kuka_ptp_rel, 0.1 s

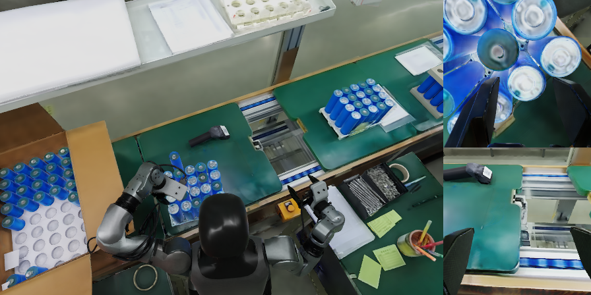R joints -8 -20 -58 -36 6 53 79, 238 -275 156, 88 38 -28, 38 -92 -3, 82. L joints -148 92 -130 -15 -36 1 -84, 215 179 168, -13 -22 -97, -88 48 1, 47. Camera -89 18 1059, 48 -2 -88, -7 -100 -1

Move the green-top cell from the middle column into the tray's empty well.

L: PTP_REL {A1 0.05, A2 -1.94, A3 0.74, A4 -1.74, A5 -2.58, A6 2.32, A7 1.77}
L: GRIP(47.0)
